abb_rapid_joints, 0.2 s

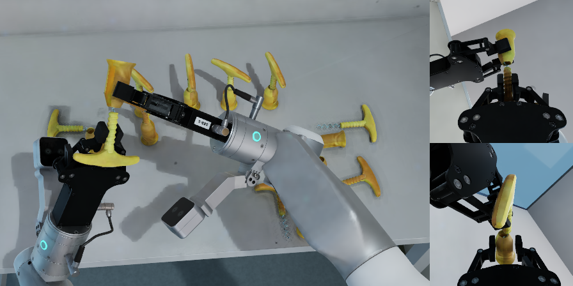R joints 55 8 -49 -49 -84 -31 -61, 531 99 356, 4 84 55, -61 -41 67, 28. L joints -17 21 25 -81 -131 43 -45, 493 117 325, 42 -43 80, -26 79 56, 10. Camera 149 1 870, 52 -1 -85, -1 -100 1
T_ROB_R: MoveAbsJ [55.4,8.2,-49.1,-48.6,-84.0,-31.1,-60.9], vmax, fine, tool0;
T_ROB_R: g_MoveTo 27.6;
T_ROB_L: MoveAbsJ [-17.5,20.9,25.0,-81.4,-131.0,43.0,-45.5], vmax, fine, tool0;
T_ROB_L: g_MoveTo 9.8;

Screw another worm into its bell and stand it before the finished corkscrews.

T_ROB_R: g_MoveTo 0.0;
T_ROB_L: MoveAbsJ [-18.4,20.4,25.0,-80.8,-131.2,43.0,-45.0], vmax, fine, tool0;
T_ROB_L: g_MoveTo 0.0;
